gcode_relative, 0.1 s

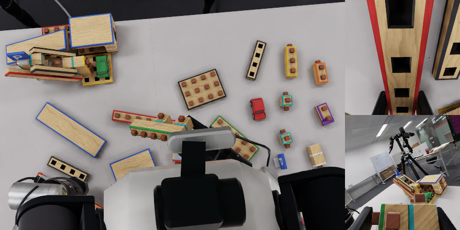R 190 -11 236, 67 73 12, 69 -55 -46, 75. L 44 300 41, -9 -14 -99, 84 -55 0, 31. Camera 82 21 1224, 15 -2 -99, -10 -100 0

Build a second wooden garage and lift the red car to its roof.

T1 G91 G1 X0.0 Y0.0 Z0.0 A0.0 B0.0 C0.0 S33.6
T2 G91 G1 X-0.3 Y-1.0 Z-3.1 A-0.2 B-0.1 C0.3 S0.0
